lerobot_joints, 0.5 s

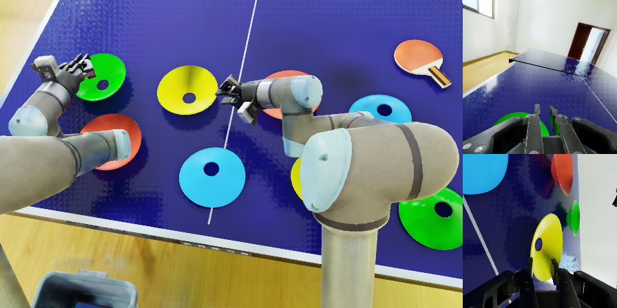R joints 96 -51 102 -180 -50 52, 678 82 95, 40 70 -59, 29 51 81, 30. L joints 96 -57 112 -215 -101 -186, 722 461 206, 94 -10 -33, -4 -98 18, 18. Camera -3 24 1023, 47 3 -88, 1 -100 -3
{"right_j1.pos": 96.3, "right_j2.pos": -50.7, "right_j3.pos": 101.9, "right_j4.pos": -180.1, "right_j5.pos": -49.8, "right_j6.pos": 51.6, "right_grip.pos": 34, "left_j1.pos": 95.8, "left_j2.pos": -57.1, "left_j3.pos": 112.0, "left_j4.pos": -215.4, "left_j5.pos": -101.2, "left_j6.pos": -186.4, "left_grip.pos": 20}

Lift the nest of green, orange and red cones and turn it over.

{"right_j1.pos": 99.2, "right_j2.pos": -47.4, "right_j3.pos": 95.7, "right_j4.pos": -179.0, "right_j5.pos": -51.7, "right_j6.pos": 54.4, "right_grip.pos": 34, "left_j1.pos": 95.9, "left_j2.pos": -56.9, "left_j3.pos": 111.9, "left_j4.pos": -215.7, "left_j5.pos": -101.6, "left_j6.pos": -186.6, "left_grip.pos": 21}
